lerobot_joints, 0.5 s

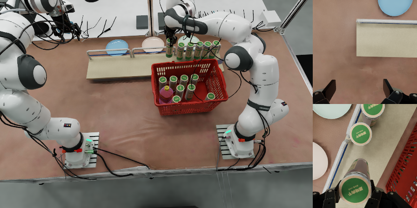R joints 21 37 19 -67 -9 103 105, 612 -115 268, -2 4 -100, -92 -38 1, 54. L joints -2 3 0 -96 0 93 -4, 549 496 398, -9 0 -100, 1 -100 0, 89. Camera -293 11 1165, 44 -1 -90, -6 -100 -2
{"right_j1.pos": 20.5, "right_j2.pos": 37.0, "right_j3.pos": 18.6, "right_j4.pos": -67.2, "right_j5.pos": -9.4, "right_j6.pos": 103.1, "right_j7.pos": 104.7, "right_grip.pos": 60, "left_j1.pos": -1.9, "left_j2.pos": 3.3, "left_j3.pos": 0.0, "left_j4.pos": -96.2, "left_j5.pos": -0.3, "left_j6.pos": 92.6, "left_j7.pos": -4.2, "left_grip.pos": 100}

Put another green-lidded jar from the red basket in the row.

{"right_j1.pos": 19.9, "right_j2.pos": 39.9, "right_j3.pos": 16.6, "right_j4.pos": -69.8, "right_j5.pos": -10.6, "right_j6.pos": 109.0, "right_j7.pos": 105.0, "right_grip.pos": 15, "left_j1.pos": -1.9, "left_j2.pos": 3.3, "left_j3.pos": 0.0, "left_j4.pos": -96.2, "left_j5.pos": -0.3, "left_j6.pos": 92.6, "left_j7.pos": -4.2, "left_grip.pos": 100}
